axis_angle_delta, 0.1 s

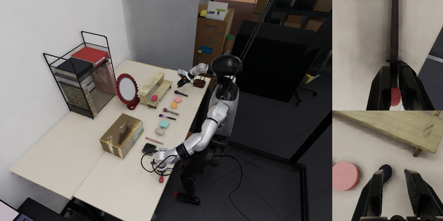R 335 -250 68, 64 29 -71, 40 -92 -1, 27. L 192 400 13, 3 -17 -99, -96 -29 2, 9. Camera -14 859 974, 26 -65 -71, -93 -37 0

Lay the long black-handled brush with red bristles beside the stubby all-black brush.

right position: 0.0 0.0 0.0; rotation: 0.14 0.28 -0.95 0.1; gripper: 2.8
left position: 0.4 -0.6 1.3; rotation: 0.05 -0.99 -0.13 0.8; gripper: 0.0
